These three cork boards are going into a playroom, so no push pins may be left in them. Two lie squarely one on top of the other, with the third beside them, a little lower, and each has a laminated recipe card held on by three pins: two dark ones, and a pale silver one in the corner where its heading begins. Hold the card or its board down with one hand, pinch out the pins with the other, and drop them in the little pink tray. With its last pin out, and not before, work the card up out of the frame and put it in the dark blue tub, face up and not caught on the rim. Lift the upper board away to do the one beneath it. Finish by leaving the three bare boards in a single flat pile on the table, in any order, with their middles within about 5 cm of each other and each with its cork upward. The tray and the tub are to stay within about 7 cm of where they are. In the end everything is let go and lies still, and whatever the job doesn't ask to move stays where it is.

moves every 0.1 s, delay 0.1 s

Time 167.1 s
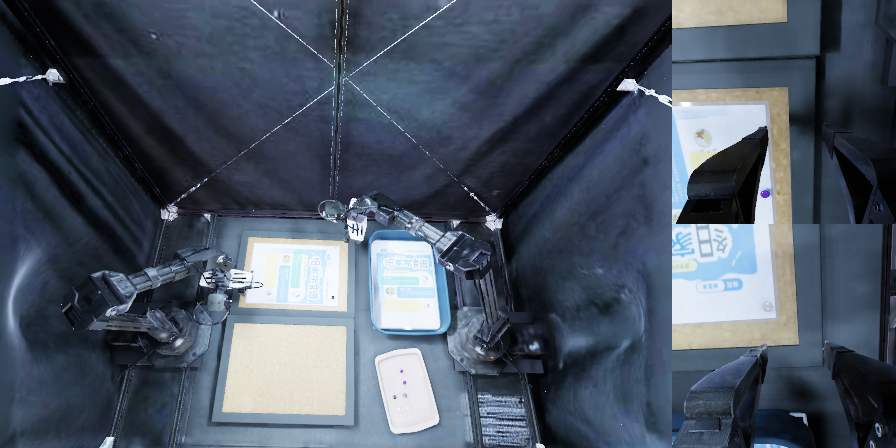C563 R518792391469595496507507600043 L430797338506597478400507504043

R498511510 L497507499497501503500
R499499506 L497507498497500504500
R500492504 L498505499498500503500
R501491504 L500503500
R501491504
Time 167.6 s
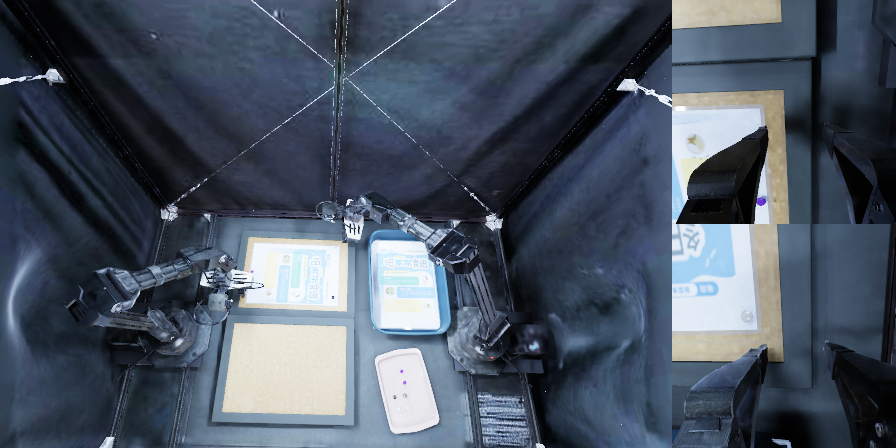C563 R517799394470595492505510599043 L430799338503597476400505505043

R501491504
R501491503
R501492503
R500493501
R499493500
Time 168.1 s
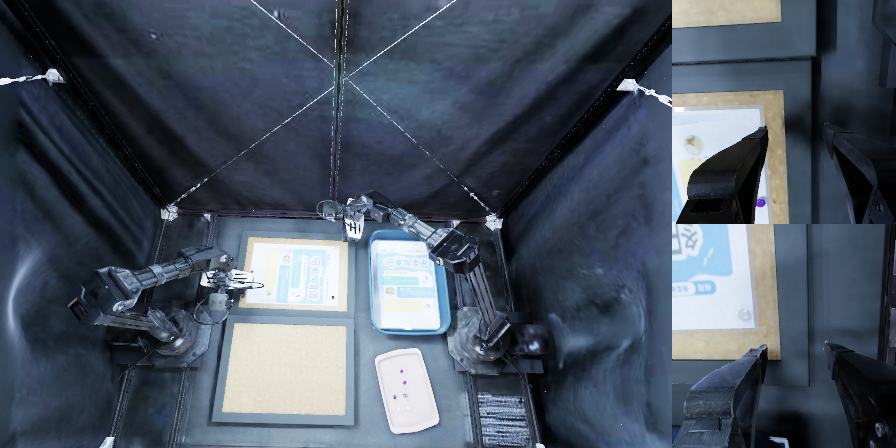C563 R518799395469595492505510599043 L430799338503597476400504505043

R499494500
R500497500
hold
hold
hold
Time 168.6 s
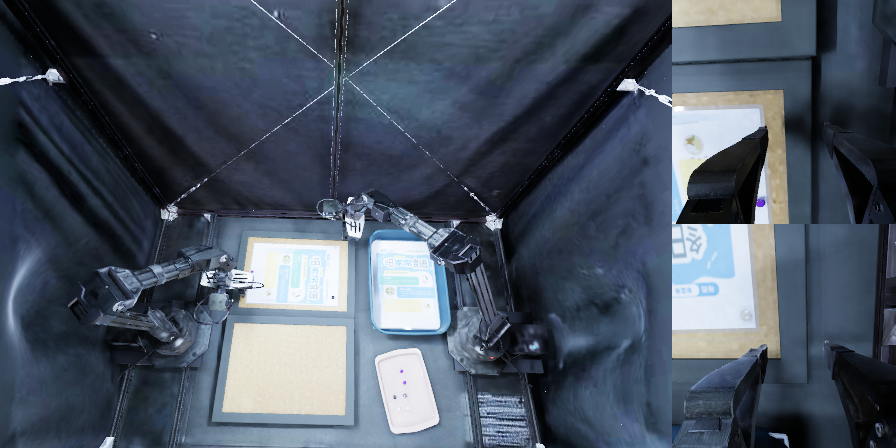C563 R517797395468595493505509599043 L430799338503597476400504505043

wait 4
R500506500 L498504498
R499510499 L496508497
R499514499 L494511495
R499516498 L494513495
R500517498 L496511496
R501519497 L496510497
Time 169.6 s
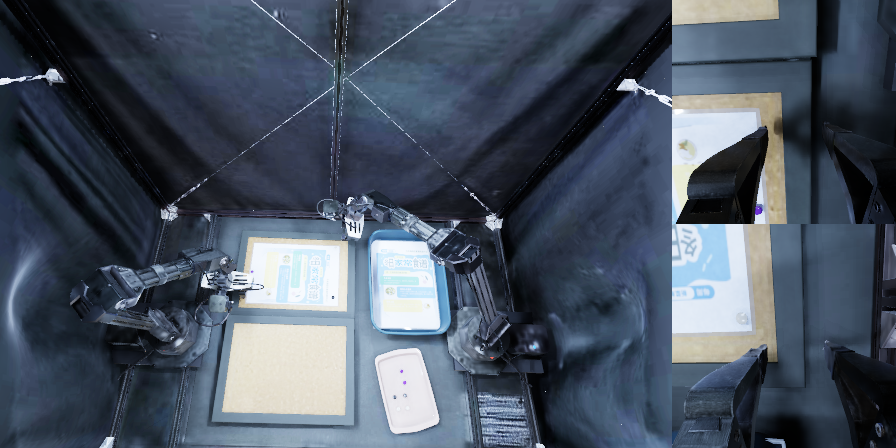C563 R517798396467594495505507600043 L429802338503597477400505504043

R502519496 L496508497
R503519497 L495507497
R504519497 L494507498
R505518497 L493507498
R506519497 L494505498
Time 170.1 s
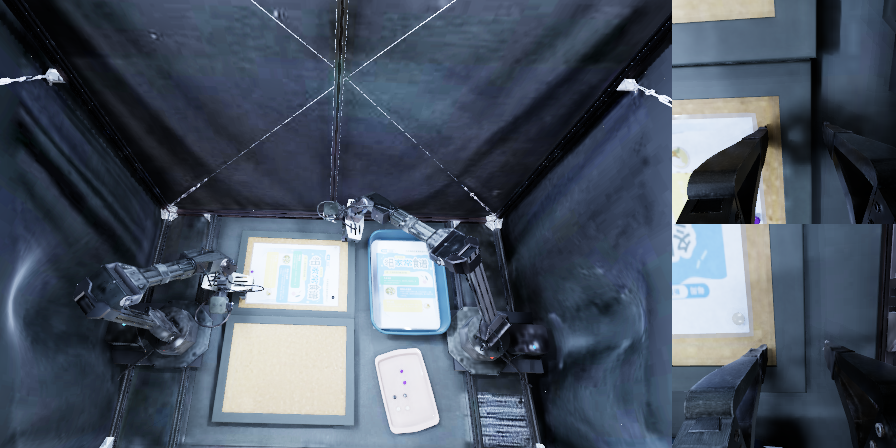C563 R517801395467594495505507600043 L429805338503597477400505505043

R506518499 L494504497
R505516499 L495504498
R504513499 L495504498
R504514498 L494505498
R503514497 L494504498
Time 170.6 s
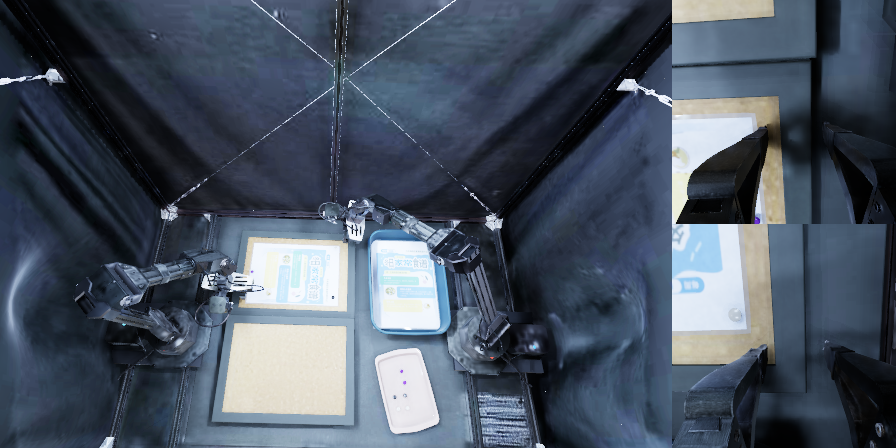C563 R518802395467594495505507600043 L429805338504597477400505505043

R502512498 L495504498499499501492
R502510498 L495504498499499501492
R502510498499499499492 L495505498499499501488
R502510498499499498492 L492505498499500502491
R502510499500499498487 L491505498499501502486
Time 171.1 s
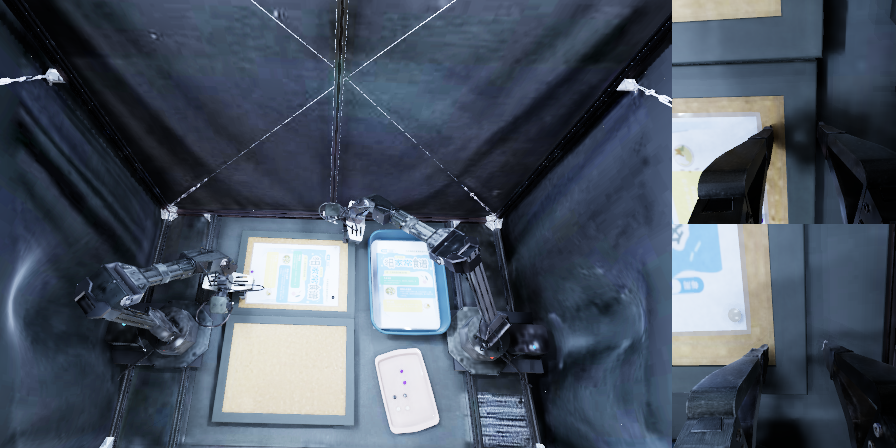C563 R518803395466594494505508600040 L430805338505597477400507504034

R503510499500500498491 L492504498500501502487
R503510501500500498486 L491504497499500502479
R503510501500500498490 L492505497499500502482
R504511500500500498484 L493504496499499502475
R505510501500500498485 L494504496499500501475
